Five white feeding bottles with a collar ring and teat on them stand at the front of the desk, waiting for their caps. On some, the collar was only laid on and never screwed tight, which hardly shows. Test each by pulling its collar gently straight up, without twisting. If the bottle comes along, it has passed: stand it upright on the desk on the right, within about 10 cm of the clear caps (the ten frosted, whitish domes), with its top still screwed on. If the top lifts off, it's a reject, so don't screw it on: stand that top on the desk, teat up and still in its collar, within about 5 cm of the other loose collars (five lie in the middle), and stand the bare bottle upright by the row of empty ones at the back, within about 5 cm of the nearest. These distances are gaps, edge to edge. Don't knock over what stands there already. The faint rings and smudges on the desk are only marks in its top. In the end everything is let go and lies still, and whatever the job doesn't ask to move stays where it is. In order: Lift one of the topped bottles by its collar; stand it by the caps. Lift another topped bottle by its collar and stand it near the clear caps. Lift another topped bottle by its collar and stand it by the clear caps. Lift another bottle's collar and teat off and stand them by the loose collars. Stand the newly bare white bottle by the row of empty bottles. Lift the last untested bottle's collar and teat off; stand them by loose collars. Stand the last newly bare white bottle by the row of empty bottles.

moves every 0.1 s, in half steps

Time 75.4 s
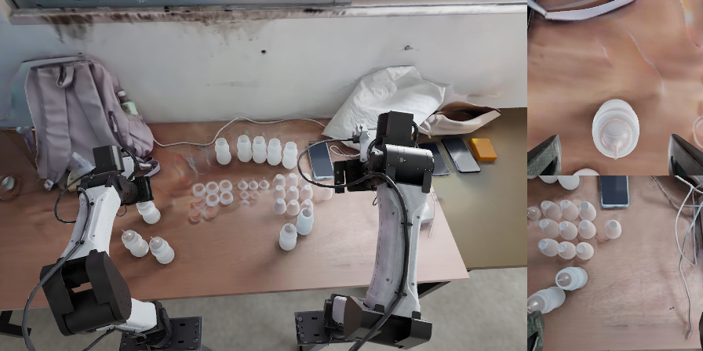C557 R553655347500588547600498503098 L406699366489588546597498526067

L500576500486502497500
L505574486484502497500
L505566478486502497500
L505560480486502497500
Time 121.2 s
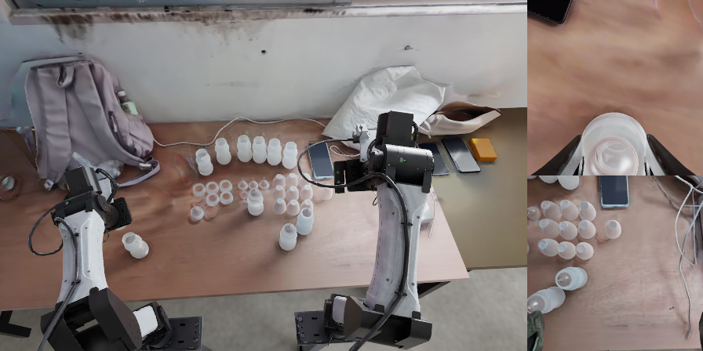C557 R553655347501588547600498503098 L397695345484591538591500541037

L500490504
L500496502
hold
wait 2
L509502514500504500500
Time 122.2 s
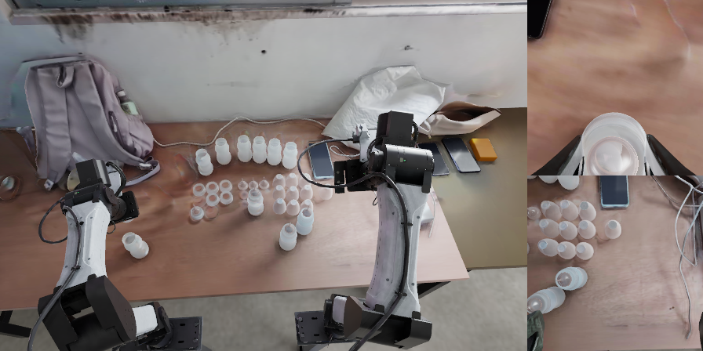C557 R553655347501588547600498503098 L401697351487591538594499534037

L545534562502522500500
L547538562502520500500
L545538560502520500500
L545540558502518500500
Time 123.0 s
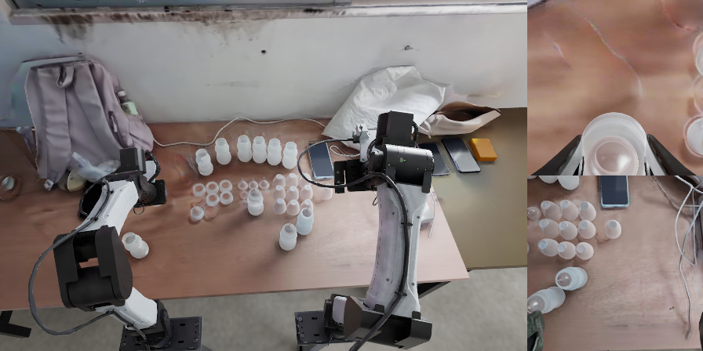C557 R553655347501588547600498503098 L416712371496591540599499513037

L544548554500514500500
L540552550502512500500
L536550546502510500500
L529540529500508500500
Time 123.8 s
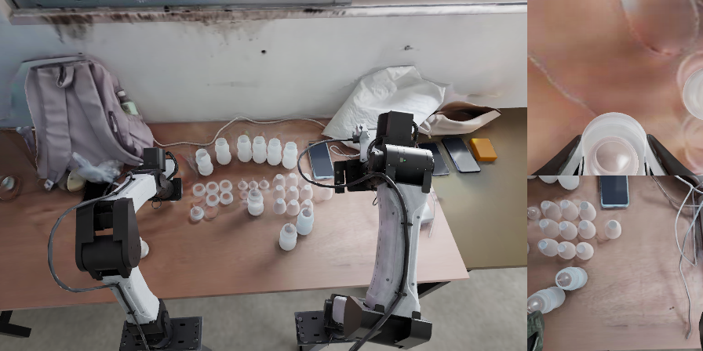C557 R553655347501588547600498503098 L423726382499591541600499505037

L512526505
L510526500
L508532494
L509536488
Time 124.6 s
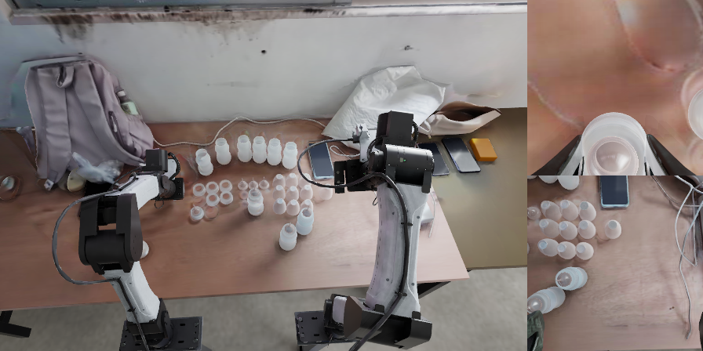C557 R553655347501588547600498503098 L423729385499590544600499505037

L509528478494502500500
L509526478494502500500
L509526478494502500500
L509526478494502500500
L509520484
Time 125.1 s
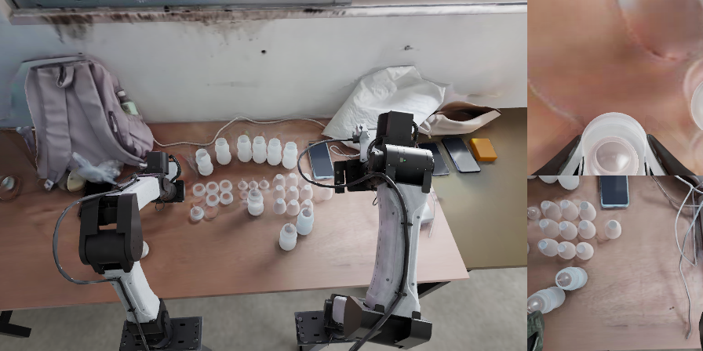C557 R553655347501588547600498503098 L423730383499591542600499504037

L506512492
L502506496
hold
hold
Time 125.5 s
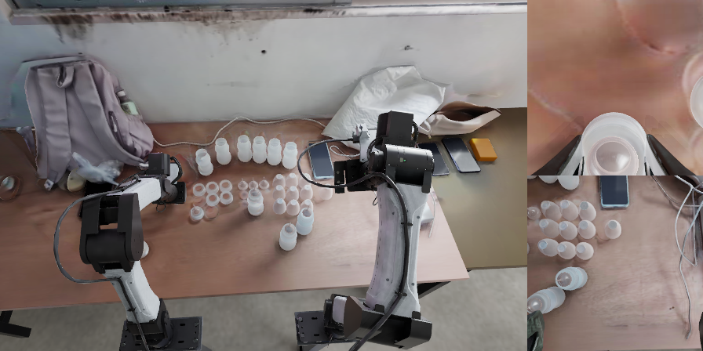C557 R553655347501588547600498503098 L424732383500591542600499504037

hold
L500502498498500500529
L500502498498498500529
L500492496500500500516
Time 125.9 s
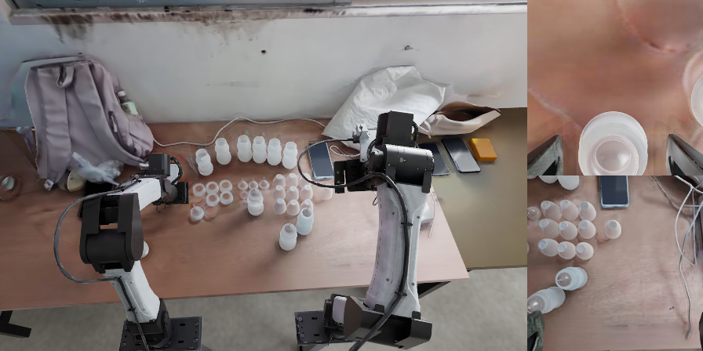C557 R553655347501588547600498503098 L424732382500591541600499504065

L500482494
L499462488
L499440484
L493418480510496500500
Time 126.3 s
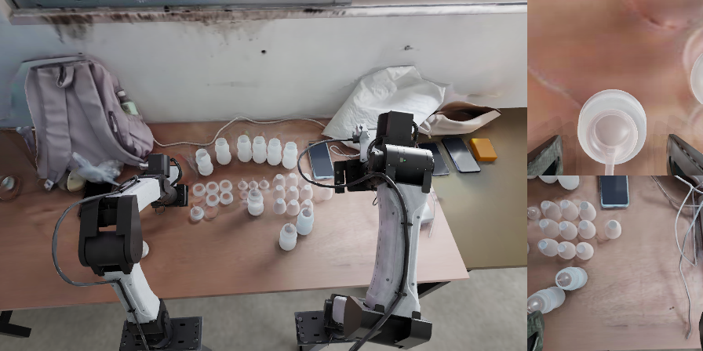C557 R553655347501588547600498503098 L424730379500593538600499504065

L487408475514494501500
L480416461516492501500
L474428453516492501500
L466436446516488501500
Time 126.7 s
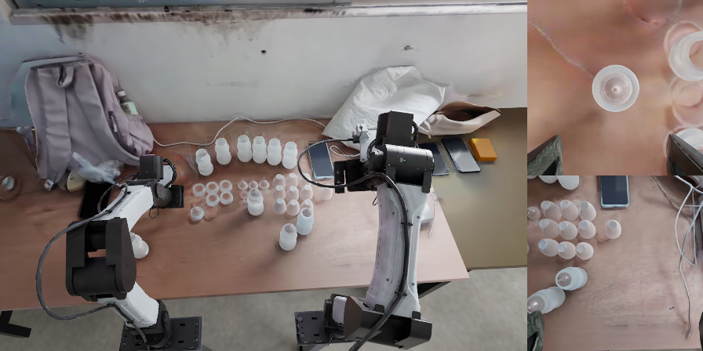C557 R553655347501588547600498503098 L423719372499590544600499505065

L461440444516486503500
L463442442516486503500
L461446442516486503500
L459448442518484503500
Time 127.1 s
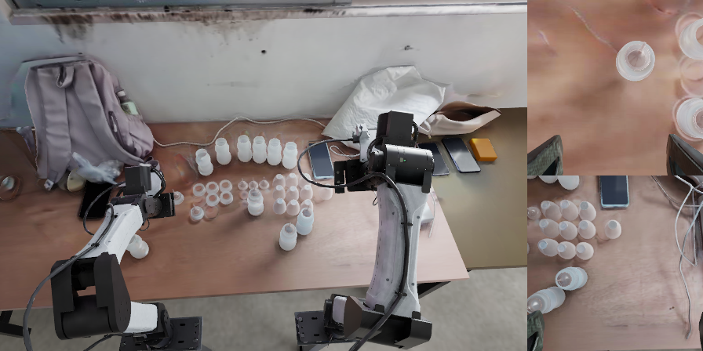C557 R553655347501588547600498503098 L419712362496586551599499511065

L459450440518482503500
L461454438516482503500
L461454438516482503500
L461456438514480503500
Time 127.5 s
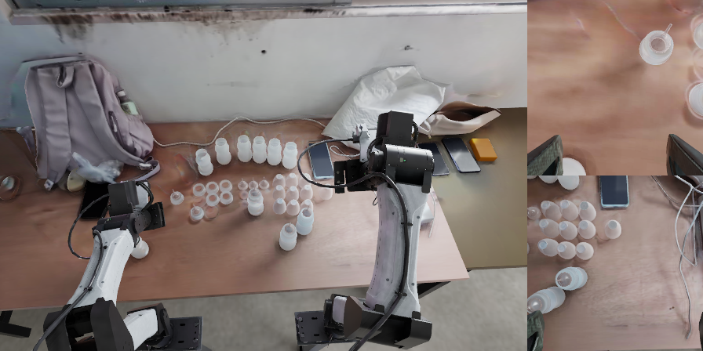C557 R553655347501588547600498503098 L414706352490582557598499519065

L461458436514480505500
L463460436512478505500
L463464440510478502500
L470472457508482502500
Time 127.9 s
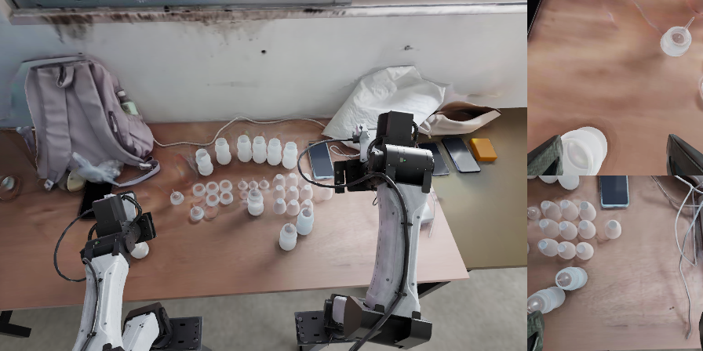C557 R553655347501588547600498503098 L409700342484578560596499528065

L474480463504484502500
L478486465502484502500
L478486465502484502500
L477484469502484502500
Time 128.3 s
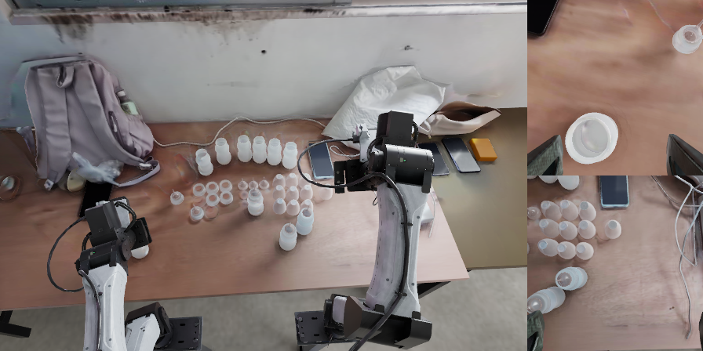C557 R553655347501588547600498503098 L407699337481578560594499533065

L479486473502486502500
L481486475502486502500
L481486477502488502500
L481486477502488502500
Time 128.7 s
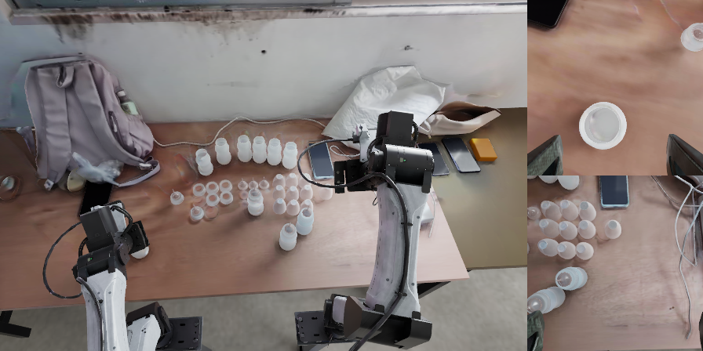C557 R553655347501588547600498503098 L405698334478578559593498537065

L481486477502488502500
L485486483502490502500
L488488489504492502500
L490488494504494502500
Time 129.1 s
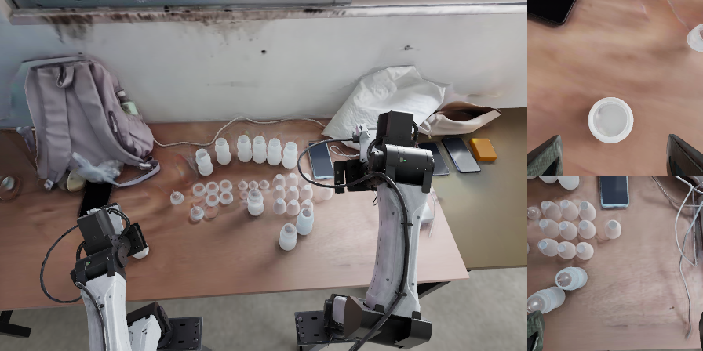C557 R553655347501588547600498503098 L404697333477578558592498539065

L490488492504494502500
L490490494502494502500
L490490494502494502500
L492492494
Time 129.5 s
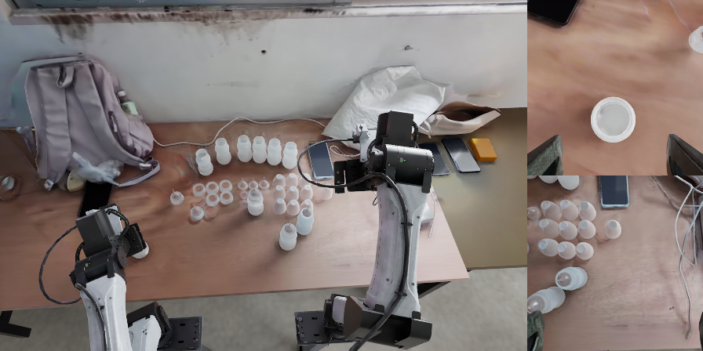C557 R553655347501588547600498503098 L404697332476577559592498540065

L494492496
L496492500
L498494502
L498494502
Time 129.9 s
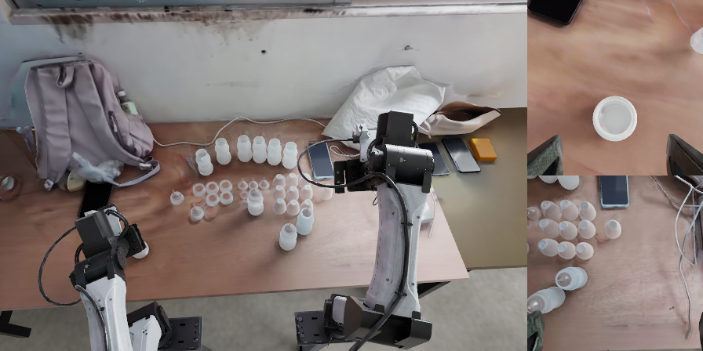C557 R553655347501588547600498503098 L403697332475577559591498541065

L498494502
L500494502
L500494502
L500494502
L500494502
L500494502
L500494502
L500496502
hold
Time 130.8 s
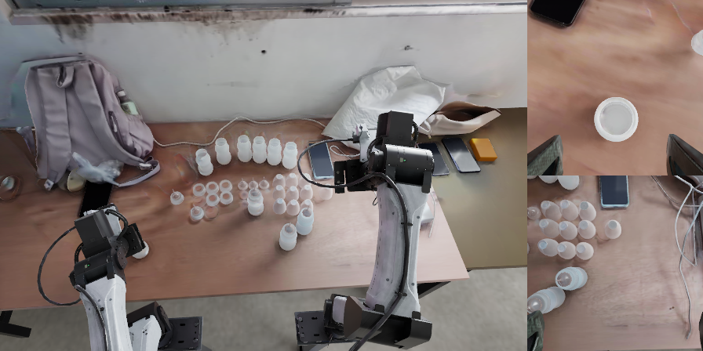C557 R553655347501588547600498503098 L403696332475577559591498542065

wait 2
L498514510
L493530520
L491544522
L495562514494502498500
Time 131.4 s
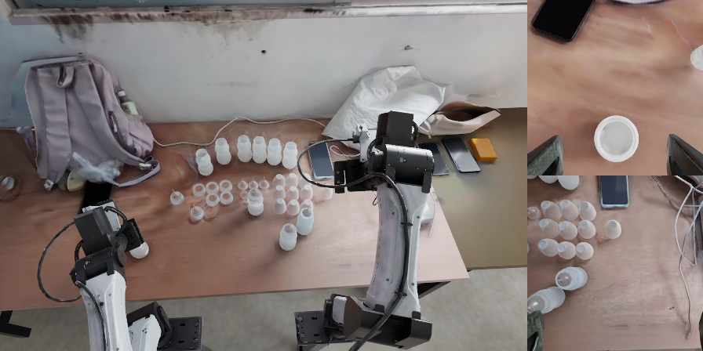C557 R553655347501588547600498503098 L401696336473574562591498541065

L498576510490502496500
L498578510492502498500
L500576502490502496500
L504568492490502496500
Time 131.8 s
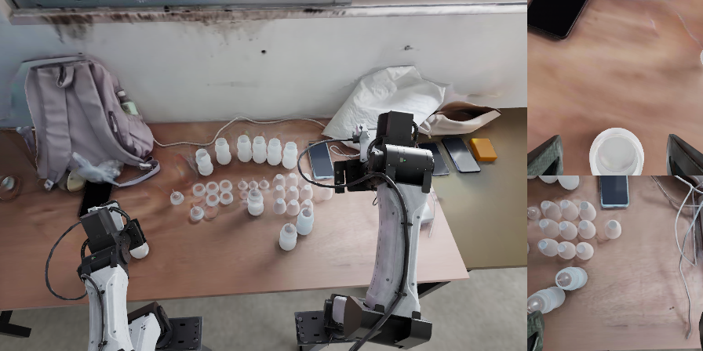C557 R553655347501588547600498503098 L400703339473574562591498542065

L507554488492502498500
L507548488492502498500
L505540488492502498495
L505534488492502498495
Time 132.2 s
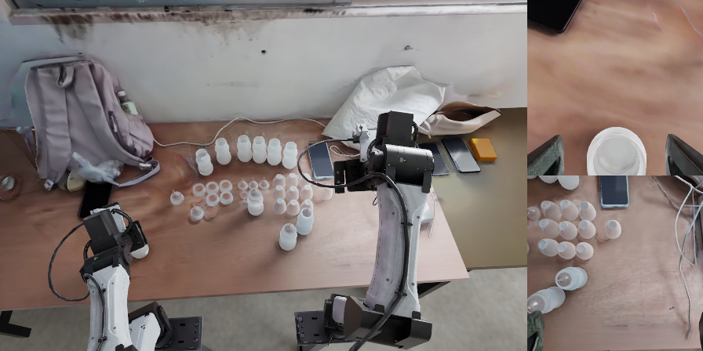C557 R553655347501588547600498503098 L400706339473575561591498542064

L505532488494502498492
L507532488494502498492
L507532488494502498492
L505530488494502498492
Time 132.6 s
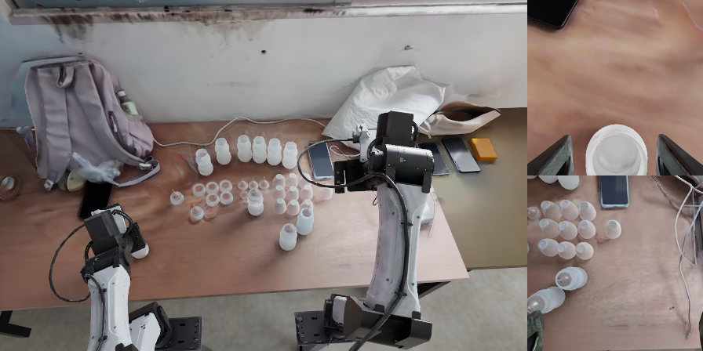C557 R553655347501588547600498503098 L400708338474575560591498542051

L504522490494502500492
L502512496498500500492
L502508498498500500492
L502504498498500500492
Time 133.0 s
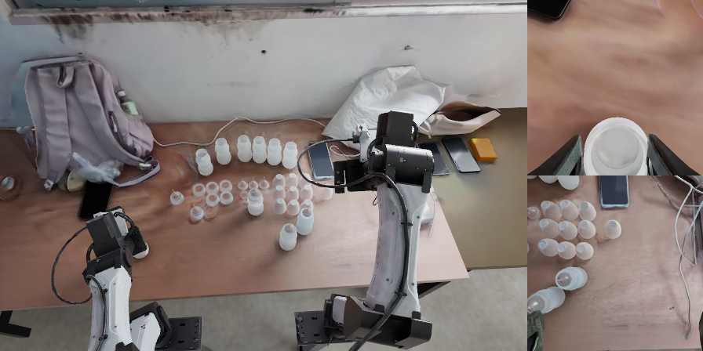C557 R553655347501588547600498503098 L401710338474576559591499541041

L500502500500500500492
L500502500500500500492
L500502500500500500492
L500500500500500500492
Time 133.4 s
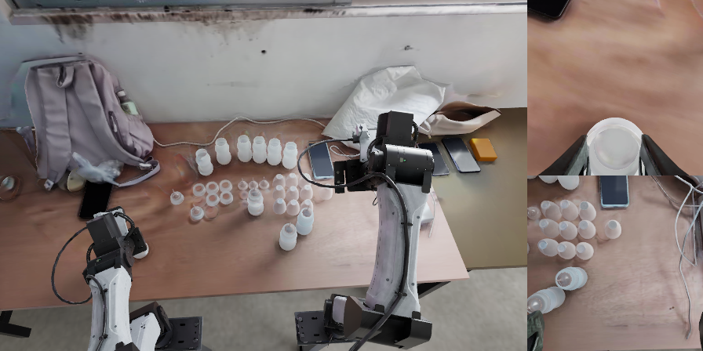C557 R553655347501588547600498503098 L401710338474576559591499541032

L500500500500500500495
L500500500500500500495
L500492502500500500506
L498484504
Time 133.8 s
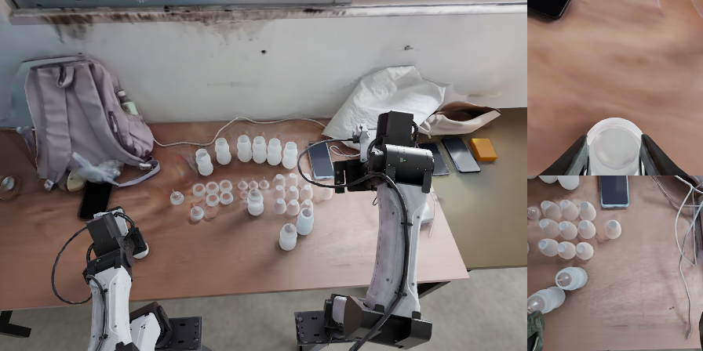C557 R553655347501588547600498503098 L401710338474576559591499541032

L498466506
L498448506
L496430510
L493414516508500504500
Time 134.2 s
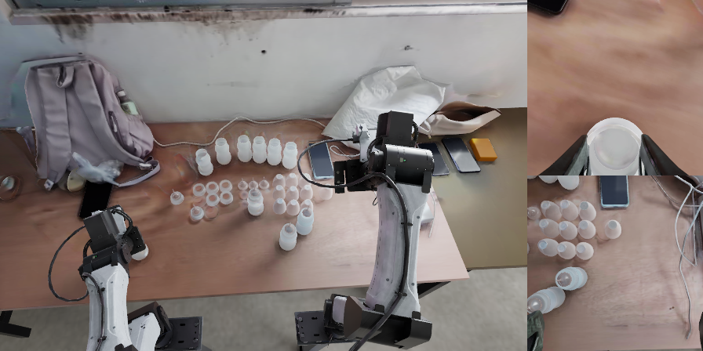C557 R553655347501588547600498503098 L401706336476579556591499541032

L493430516508500504500
L493450514508500504500
L496466510506500502500
L498470510506500502500
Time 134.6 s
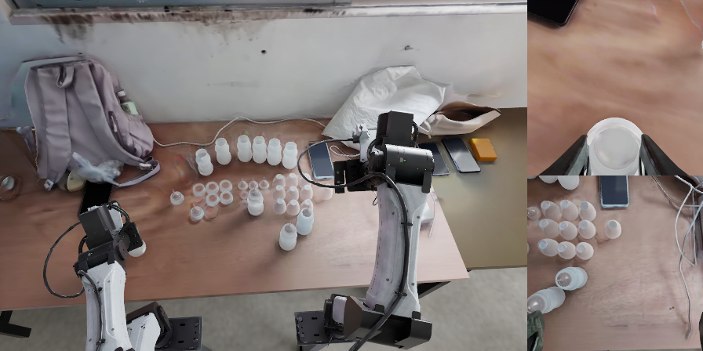C557 R553655347501588547600498503098 L401703337475578557591499541032

L496468510506500502500
L496468510506500502500
L498474508506500502500
L500488504
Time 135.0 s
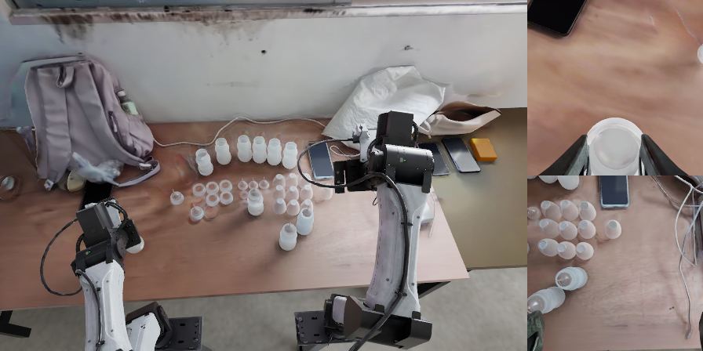C557 R553655347501588547600498503098 L400700338475577559591499541032

L500496502
hold
hold
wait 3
L512490511500506500500
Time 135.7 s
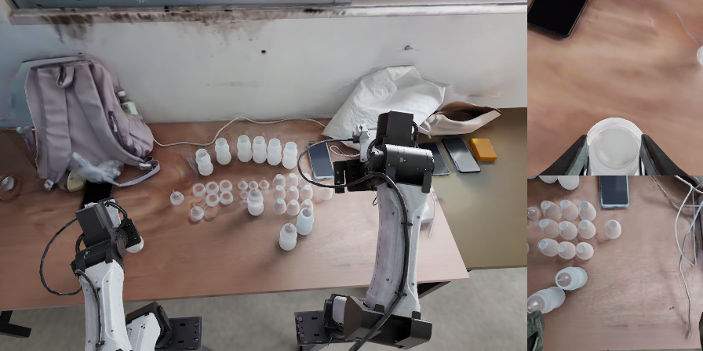C557 R553655347501588547600498503098 L400699338474577559591499541032

L521482521500512500500
L536472536500520500500
L548472544500524500500
L554474551500528500500
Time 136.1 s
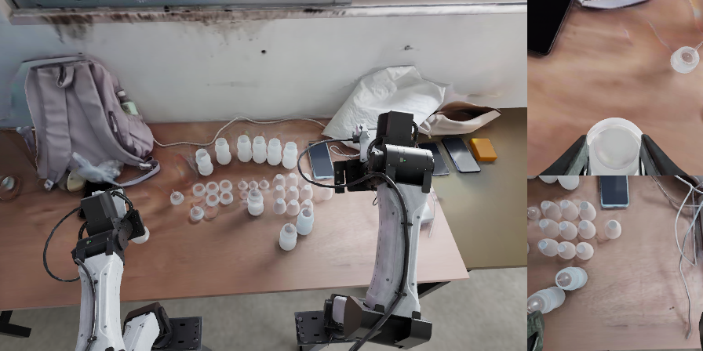C557 R553655347501588547600498503098 L406694344481576562595499531032

L556478553500526500500
L556482553498526500500
L558486553498526500500
L558484555500524500500
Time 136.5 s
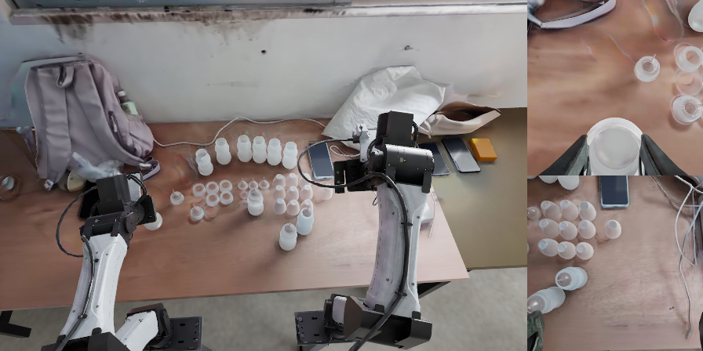C557 R553655347501588547600498503098 L416691353491577563599499516032

L560488555500524500500
L559490557500522500500
L557490559502522500500
L557492561502520500500
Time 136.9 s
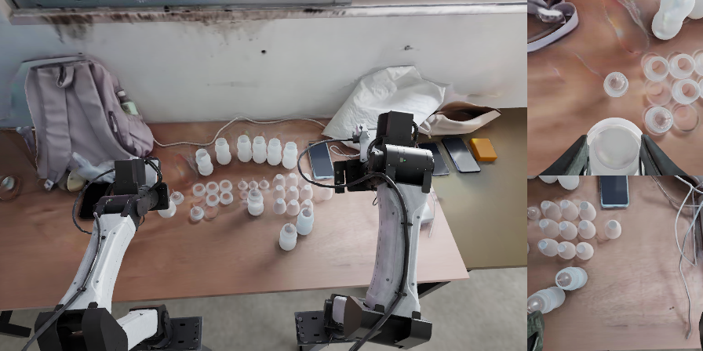C557 R553655347501588547600498503098 L424690361498578563600499505032

L559494561502520500500
L561498561502518500500
L559500559502518500500
L559502559502516500500
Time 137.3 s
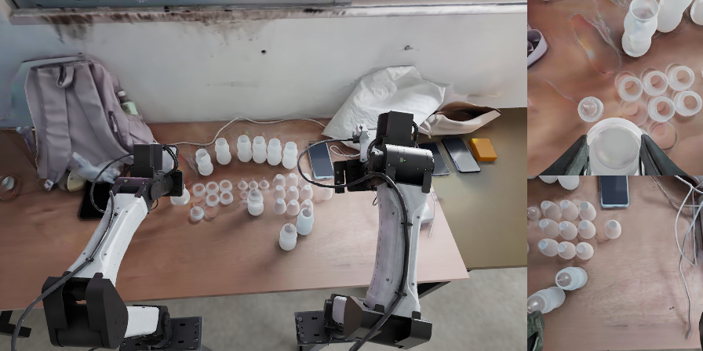C557 R553655347501588547600498503098 L435689372505578562600499493032

L559504559502516500500
L559508559502516500500
L559510559502514500500
L559514559502514500500
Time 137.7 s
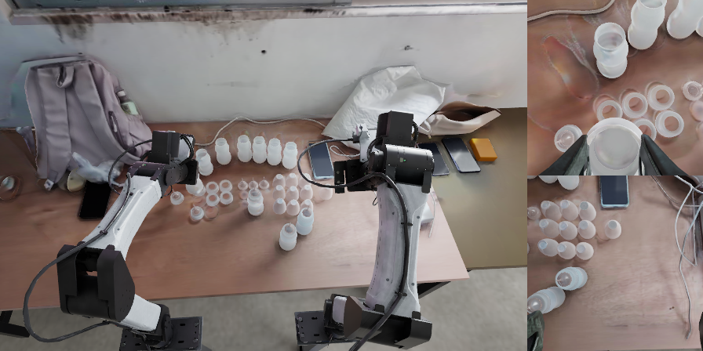C557 R553655347501588547600498503098 L445690382511578562599499485032

L561514559502514500500
L559518557502512500500
L559520557500512500500
L559524557500512500500
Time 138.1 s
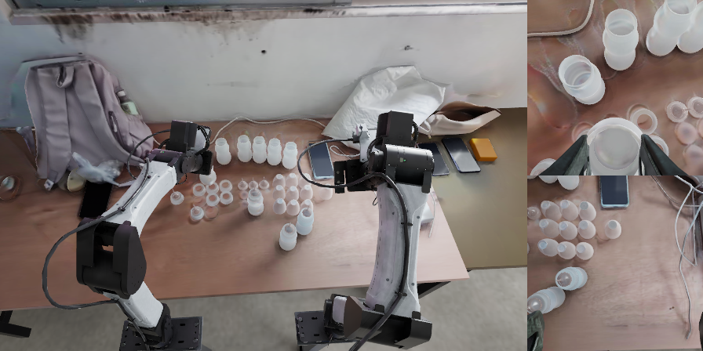C557 R553655347501588547600498503098 L455693392515578561598499478032

L559526557500510500500
L560532555502510500500
L560534555502510500500
L554540553500508500500
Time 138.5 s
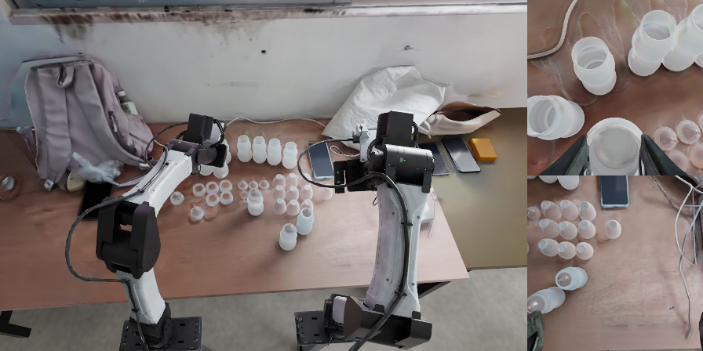C557 R553655347501588547600498503098 L464697401518577561596499473032

L548542546500508500500
L537534534
L529532525
L525530521
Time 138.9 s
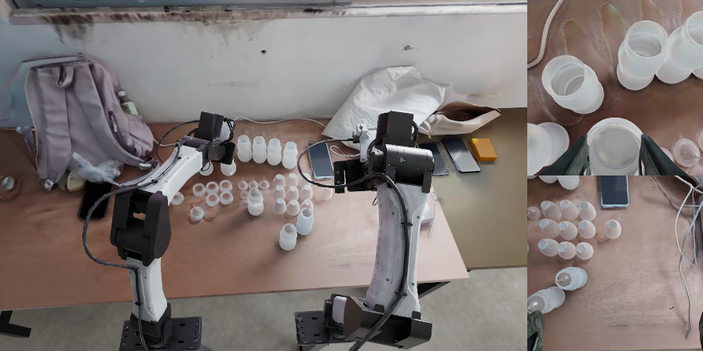C557 R553655347501588547600498503098 L469702406520578560596499470032

L523532519502504500500
L517532515
L512530511
L510526506
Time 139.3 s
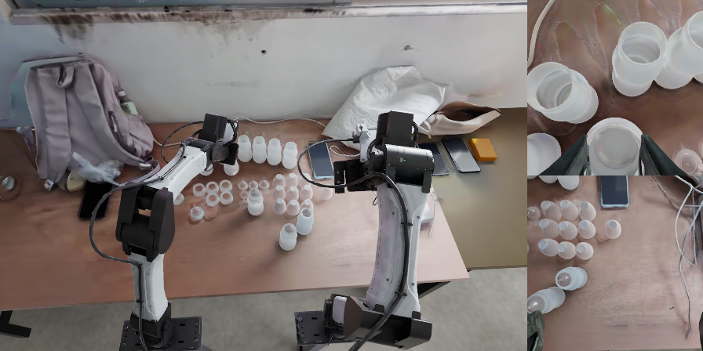C557 R553655347501588547600498503098 L471705408520577560595499470032

L508526504
L508534500
L506542496
L504546492494502502500
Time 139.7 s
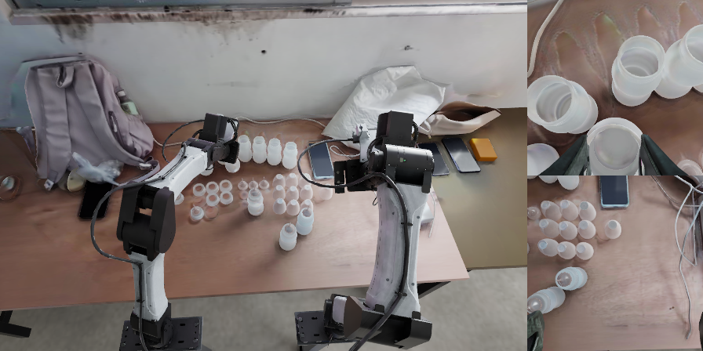C557 R553655347501588547600498503098 L472705410521575562595499470032

L502546490492502504500
L503544488492502504500
L503542488492502504500
L503538488494502502500
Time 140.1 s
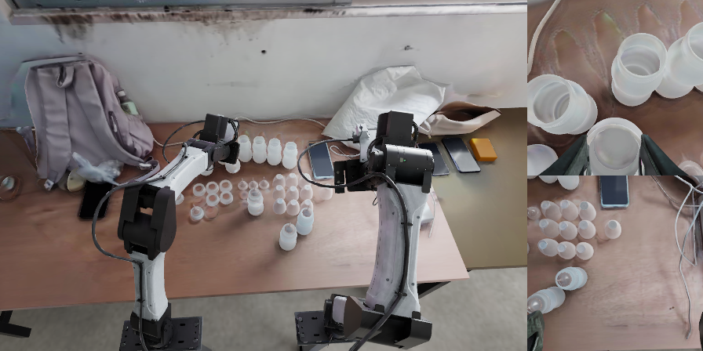C557 R553655347501588547600498503098 L472706410521575562595499470032

L503536488494502502500
L501538486494502504500
L501534486492502504500
L500526490
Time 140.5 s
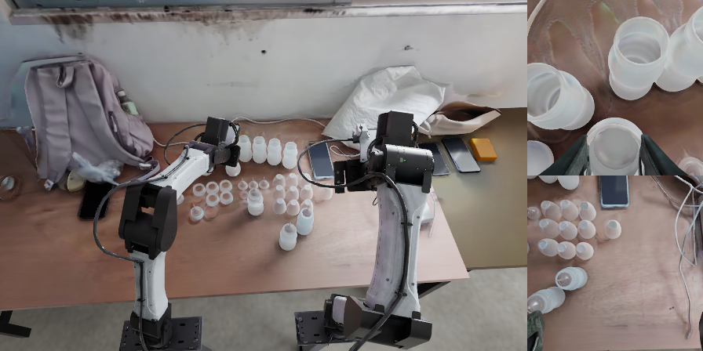C557 R553655347501588547600498503098 L472709409521577560595499469032

L500512496
L498504496
L498504496
L498504498
L498504498
L498504498
L498504498
L498504498
L498504498
L498504498
L498504498
L498504498500500500530
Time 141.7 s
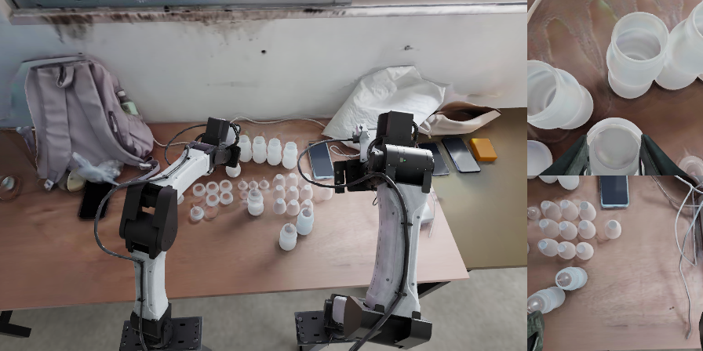C557 R553655347501588547600498503098 L472711408521578560595499469038

L498504498500500500530
L500494502502500498517
L502484508
L504484508
L504484508
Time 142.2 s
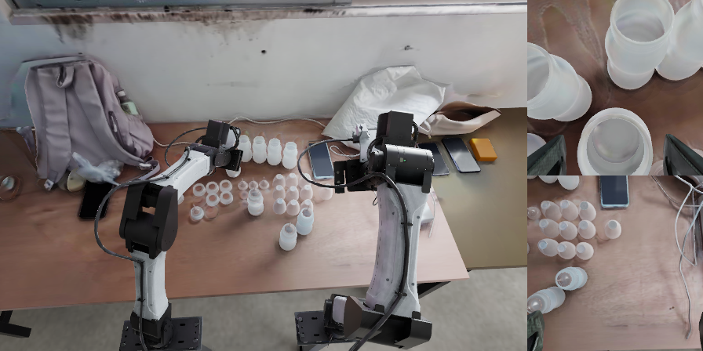C557 R553655347501588547600498503098 L472712407520579558595499468061

L502472502
L500460494
L497440484
L491418472
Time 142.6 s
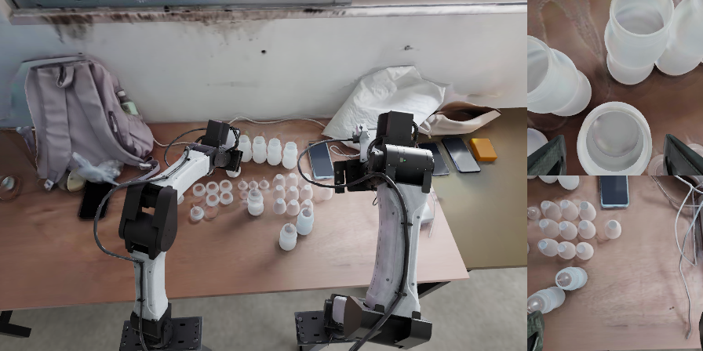C557 R553655347501588547600498503098 L471712406520580557595499468061

L488396463508500496500
L486390455508500496500
L482406445506500498500
L481424439
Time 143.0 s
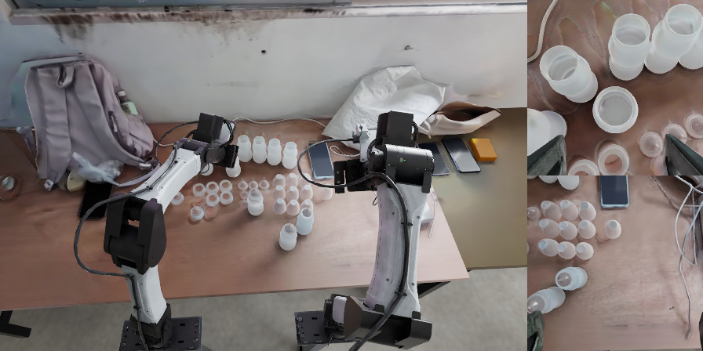C557 R553655347501588547600498503098 L469697399521578559595499468061

L484452455
L489470475
L495486486
L495494488
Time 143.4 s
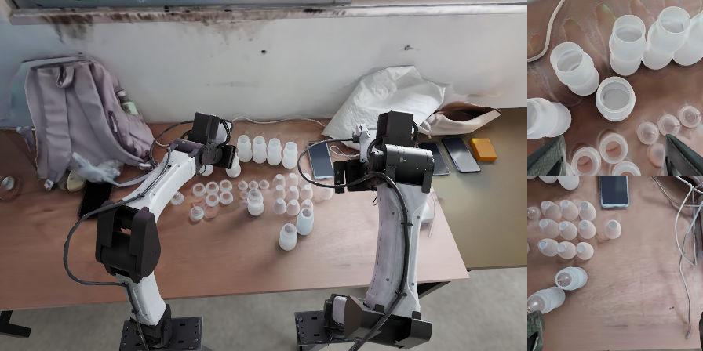C557 R553655347501588547600498503098 L468693396521577560595499468061

L495492488
L495492488
L496488490
L498486496
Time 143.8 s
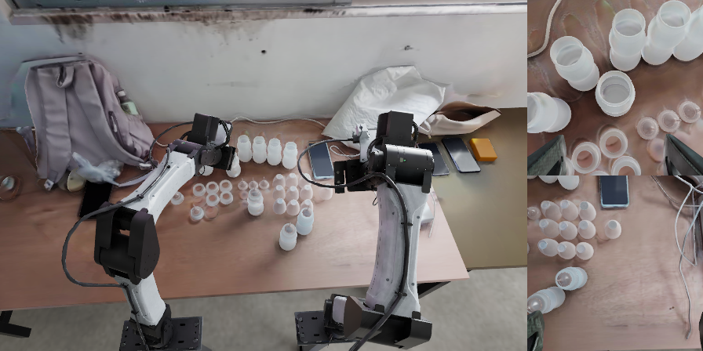C557 R553655347501588547600498503098 L468693395521578559595499468061

L498490498
hold
hold
hold
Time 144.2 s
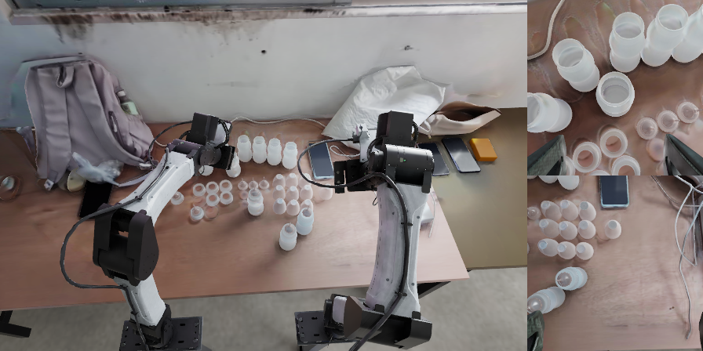C557 R553655347501588547600498503098 L468692395521577560595499468061

hold
hold
hold
hold
